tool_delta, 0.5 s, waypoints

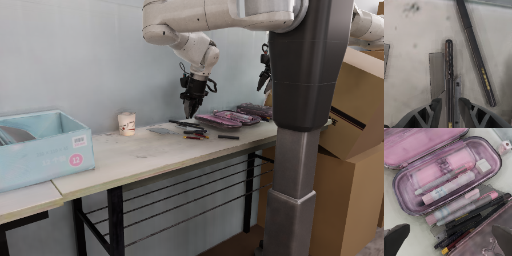R 320 173 1302, -46 89 -7, -14 0 99, 82. L -4 261 1160, -19 97 17, 66 0 75, 17. Camera 315, 0 26 97, 100 -1 0

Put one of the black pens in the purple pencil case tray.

R500500500 L491500533500500499499
